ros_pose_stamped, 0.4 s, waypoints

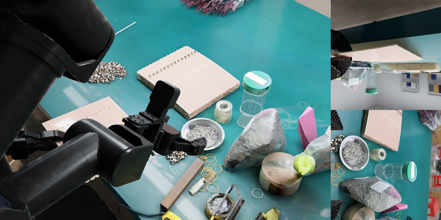R 263 -219 215, 80 14 -58, 17 -98 0, 105. L 69 120 25, 91 -39 -16, 16 -4 99, 7. Camera -206 -689 959, 45 54 -71, 76 -65 0
right_pose: {position: {x: 0.2625, y: -0.2192, z: 0.2151}, orientation: {x: -0.886, y: -0.077, z: -0.455, w: 0.042}}
right_gripper: {position: 0.1052}
left_pose: {position: {x: 0.0693, y: 0.1202, z: 0.0250}, orientation: {x: 0.631, y: 0.428, z: 0.348, w: 0.545}}
left_gripper: {position: 0.0066}

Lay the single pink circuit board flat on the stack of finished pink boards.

left_pose: {position: {x: 0.0718, y: 0.1170, z: 0.0730}, orientation: {x: 0.622, y: 0.414, z: 0.356, w: 0.561}}
left_gripper: {position: 0.0000}
